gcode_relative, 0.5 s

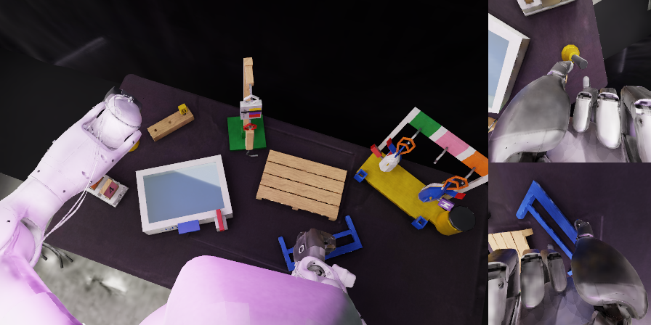R 342 -144 33, 34 -55 -77, -84 -54 2, 71, tips -62 -53 198, -59 -137 199, -27 -77 97, -7 -80 91, 11 -88 81. L 500 471 127, -16 47 -87, 94 33 0, 36, tips -50 72 194, -49 117 195, -27 77 97, -6 80 92, 12 87 83. Camera 179 28 1032, 32 10 -94, 28 -96 0

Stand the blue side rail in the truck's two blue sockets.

T1 G91 G1 X4.3 Y-8.0 Z-11.1 A0.0 B0.0 C0.0 S72.3
T2 G91 G1 X0.0 Y0.0 Z0.0 A0.0 B0.0 C0.0 S37.0
